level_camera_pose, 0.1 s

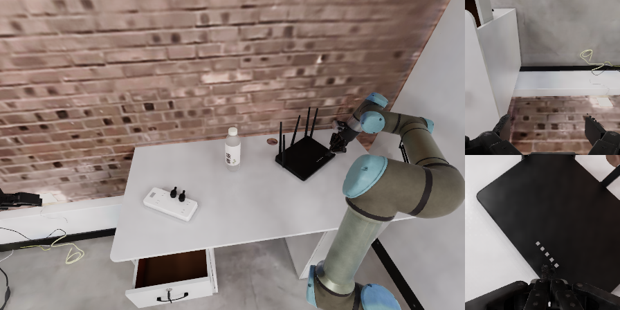R 465 753 814, -34 94 3, 2 -3 100, 1. L -617 576 398, -6 88 48, -99 1 -14, 88. Camera 817, 0 69 73, 100 0 0
R616688454466594503502497600001 L346644350494588548401501486088

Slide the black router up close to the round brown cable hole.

R622689460465593508481485597000
